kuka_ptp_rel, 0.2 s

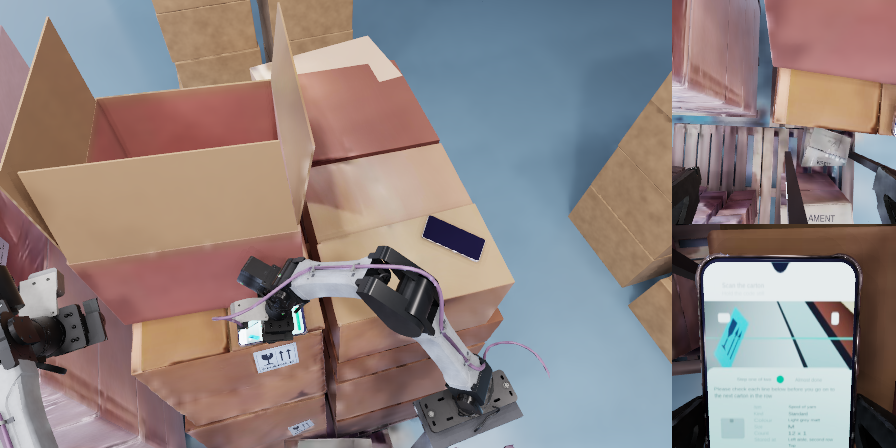R joints 46 126 87 -35 -8 -36, 306 46 29, 9 30 -95, 99 -13 5, 74. L joints 13 74 90 -78 7 10, 275 356 319, 48 -1 -88, 2 -100 2, 90. Camera -132 30 1024, 54 -19 -82, -32 -95 0

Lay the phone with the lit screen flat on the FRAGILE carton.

R: PTP_REL {A1 -0.02, A2 0.27, A3 0.45, A4 -0.43, A5 0.19, A6 -0.11}
R: GRIP(33.3)
